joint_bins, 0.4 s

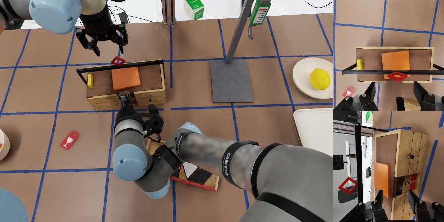R joints 134 -52 108 -199 -117 108, 522 146 146, 83 17 -54, -53 -10 -84, 50. L joints -95 -112 -77 -81 90 -11, 635 183 264, 0 0 -100, 10 -99 0, 72. Camera 177 -12 798, 42 4 -91, -2 -100 -5

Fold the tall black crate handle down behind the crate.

128 129 127 128 128 128 144 127 126 133 124 129 128 208
